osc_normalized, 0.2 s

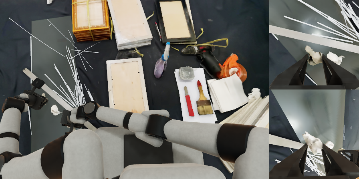R 227 369 69, -10 40 -91, 12 91 39, 39. L 355 536 55, 30 -14 -94, -44 -90 -1, 43. Camera 91 78 942, 34 -3 -94, -2 -100 3

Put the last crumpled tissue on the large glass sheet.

[-0.123, 0.036, -0.084, 0.000, 0.009, -0.002, 0.26, -0.015, 0.115, -0.098, 0.000, 0.004, 0.039, 0.13]
